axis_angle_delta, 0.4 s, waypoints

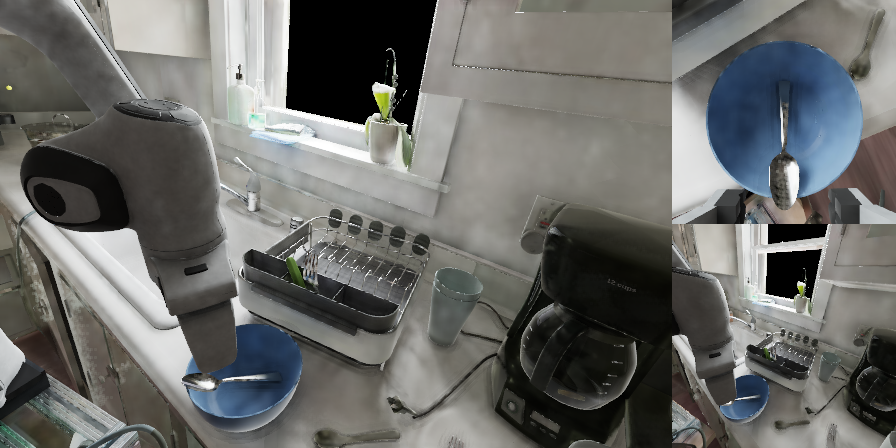R 138 -346 151, 8 -6 -100, -59 -81 0, 46. Camera -109 -601 483, 85 32 -42, 40 -91 11

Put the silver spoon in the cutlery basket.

position: -0.2 0.2 -8.7; rotation: 0.59 0.80 -0.12 3.4; gripper: 4.7
